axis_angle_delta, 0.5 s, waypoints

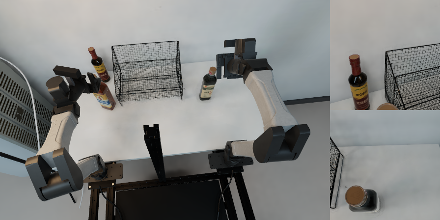R 327 -308 254, 71 -2 -70, -3 -100 0, 74. L 378 299 252, 94 -31 -16, -31 -95 0, 73. Camera -178 1 893, 49 -3 -87, -10 -100 -2

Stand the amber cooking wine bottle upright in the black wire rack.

left position: 1.0 -0.8 -0.5; rotation: -0.36 -0.69 -0.63 10.2
